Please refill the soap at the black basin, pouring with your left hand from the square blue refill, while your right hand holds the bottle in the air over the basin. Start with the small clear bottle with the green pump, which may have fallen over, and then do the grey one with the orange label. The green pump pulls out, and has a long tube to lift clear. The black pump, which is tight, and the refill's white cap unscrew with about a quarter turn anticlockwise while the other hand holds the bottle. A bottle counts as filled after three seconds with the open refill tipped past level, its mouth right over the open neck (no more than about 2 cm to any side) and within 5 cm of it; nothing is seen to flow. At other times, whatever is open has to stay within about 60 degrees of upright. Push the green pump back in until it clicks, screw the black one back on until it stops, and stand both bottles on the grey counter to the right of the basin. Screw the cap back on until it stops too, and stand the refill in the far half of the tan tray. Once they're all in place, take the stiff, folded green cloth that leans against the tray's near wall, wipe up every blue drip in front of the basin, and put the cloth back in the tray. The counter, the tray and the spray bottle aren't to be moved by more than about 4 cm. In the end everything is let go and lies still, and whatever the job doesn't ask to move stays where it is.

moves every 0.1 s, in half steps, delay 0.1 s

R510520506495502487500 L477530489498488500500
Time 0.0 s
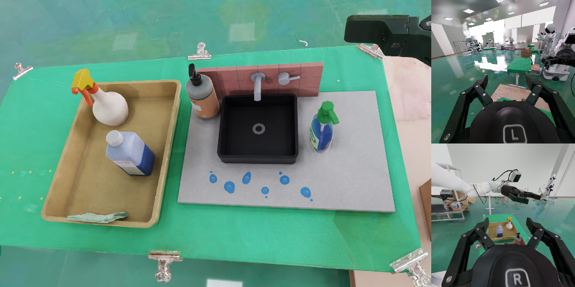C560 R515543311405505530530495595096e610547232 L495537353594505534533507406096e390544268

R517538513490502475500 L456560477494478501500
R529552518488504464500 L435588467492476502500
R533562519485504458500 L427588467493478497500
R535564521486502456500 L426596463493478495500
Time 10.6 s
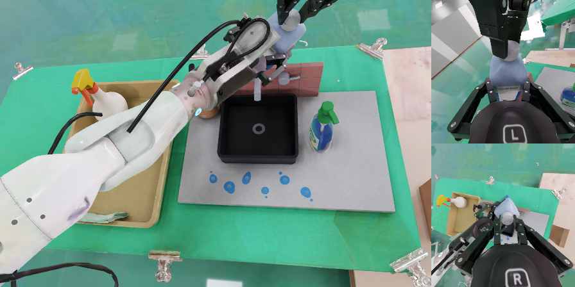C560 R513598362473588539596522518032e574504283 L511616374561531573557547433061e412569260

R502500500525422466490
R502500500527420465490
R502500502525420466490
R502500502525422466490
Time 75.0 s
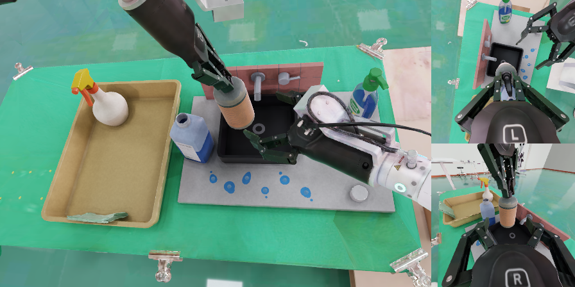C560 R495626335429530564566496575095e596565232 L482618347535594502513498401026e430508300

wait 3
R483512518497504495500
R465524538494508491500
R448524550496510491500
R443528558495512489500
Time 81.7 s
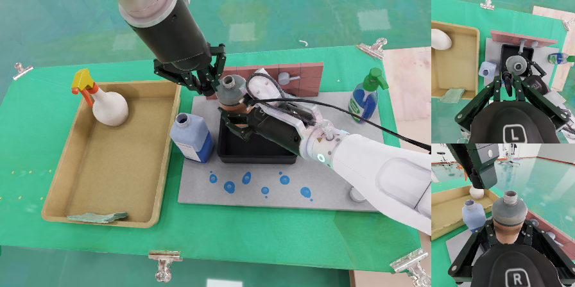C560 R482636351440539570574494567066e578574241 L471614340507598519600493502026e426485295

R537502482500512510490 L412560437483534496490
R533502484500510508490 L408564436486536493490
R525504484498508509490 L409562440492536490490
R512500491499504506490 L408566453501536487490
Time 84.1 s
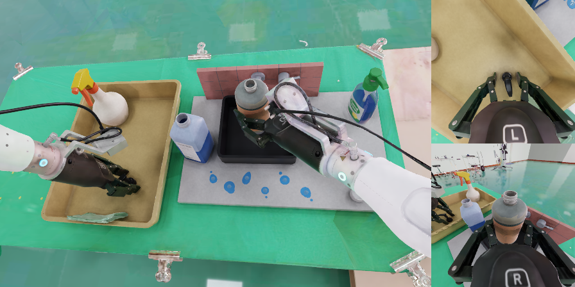C560 R490636348443535575580500560066e579577231 L410673321520597516564500424055e385532270

hold
hold
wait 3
L493474497
L488448492
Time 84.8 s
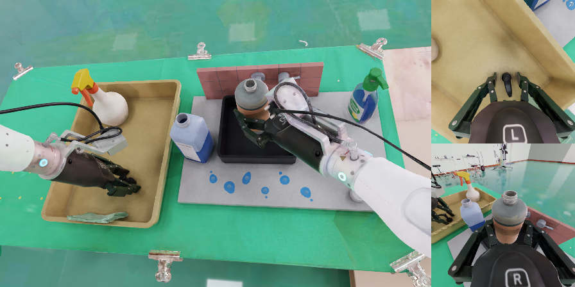C560 R490636348443535575580500560066e579577231 L410672320520597516565499424055e384531269

L493426495505500495500
L503418495508498490500
L530436508515492476511
L558458520523490464511
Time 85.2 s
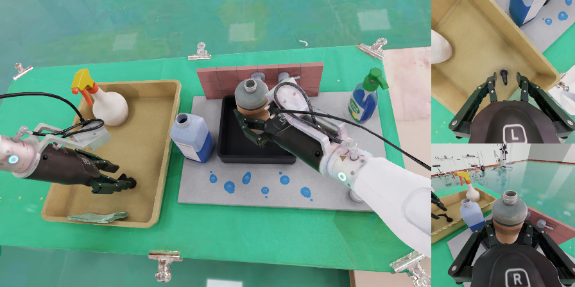C560 R490636348443535575580500560066e579577231 L412658319527594521565498424056e378524262

L567474516522484458517
L568478520521482456512
L570478519523480458517
L575480516523480458511
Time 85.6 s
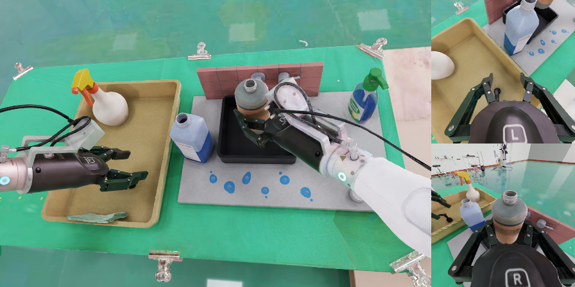C560 R490636348443535575580500560066e579577231 L425652324549578539569493428075e374531249

L574480510524476462516
L573478506528472467511
L562484494528466477510
L549486489528460486505
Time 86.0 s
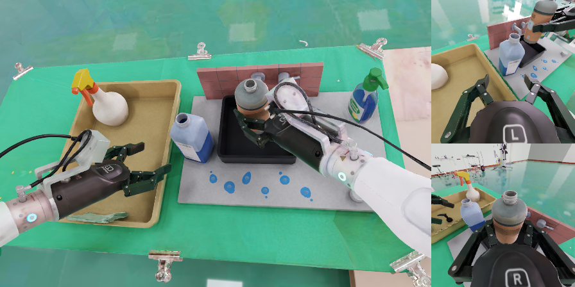C560 R490636348443535575580500560066e579577231 L440647326556554562577491437092e378547232

L537488484525460490500
L531490481521460495500
L524490487518468496500
L522494487511474495500
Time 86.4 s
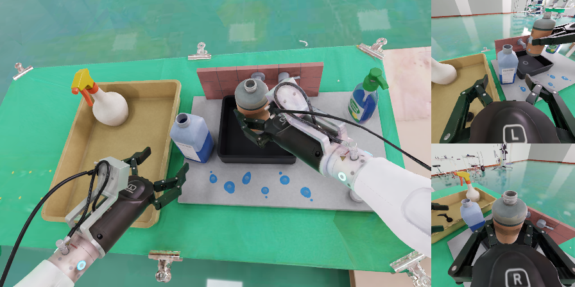C560 R490636348443535575580500560066e579577231 L447644324539538584591499458095e392563206

L509494496508486498500
L509500496
hold
hold
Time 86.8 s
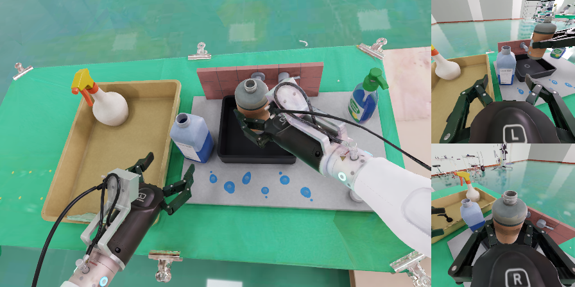C560 R490636348443535575580500560066e579577231 L449643322532534588594500466095e403568198

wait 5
L506510519
L513518538
L522524553
L525530556
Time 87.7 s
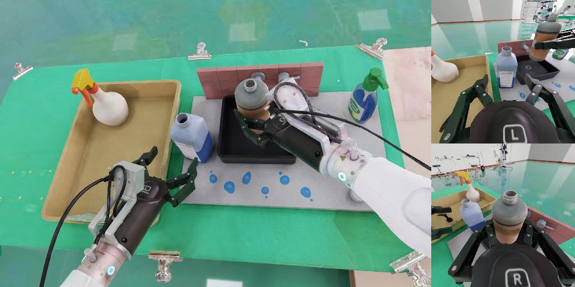C560 R490636348443535575580500560066e579577231 L451645328532534589594499466095e405571202

L523530556
L522528553
L520522543
L518514537
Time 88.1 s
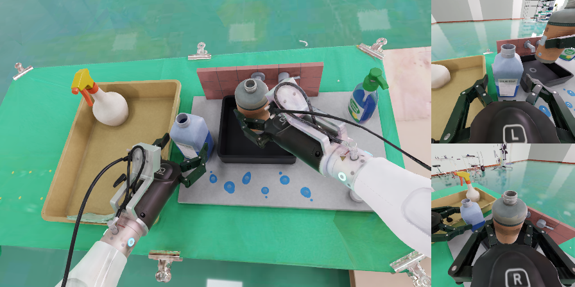C560 R490636348443535575580500560066e579577231 L455651339532534588594499466095e410577212

L512510526
L508506519
L506506507500502500460
L504502501500502500460
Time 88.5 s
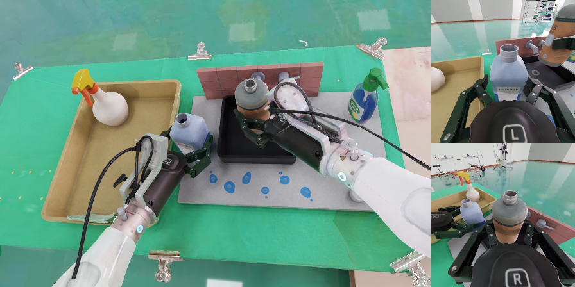C560 R490636348443535575580500560066e579577231 L457653344532534588594499466091e413579217

L502500500500500500460
L498500500500500500460
L498502498500500500460
L500502498500500502460
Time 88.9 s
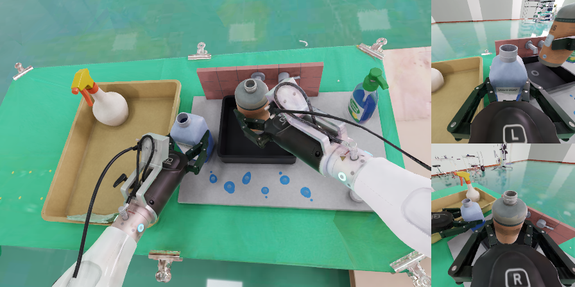C560 R490636348443535575580500560066e579577231 L457653344533534588594499466061e413579218

L500502500498500502460
L498502498498500500460e492498502
hold
hold
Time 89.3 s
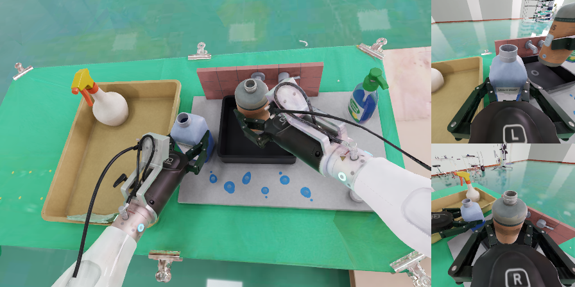C560 R490636348443535575580500560066e579577231 L457653344533534588594499466060e412579218

hold
hold
L500474500
L500448500
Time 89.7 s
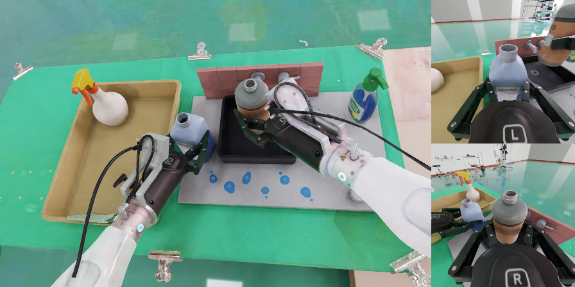C560 R490636348443535575580500560066e579577231 L457653344532535588594500466060e411578217

L503408505506502499490
L506384511508506500490
L526388523516520509490
L542400534524530517490
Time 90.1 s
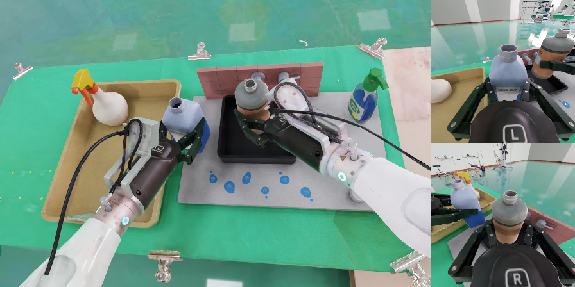C560 R490636348443535575580500560066e579577231 L458636345535533588592502462061e404574213

L561406546528540526490
L574402555532546532490
L577422561533550538490
L577450559533550540490
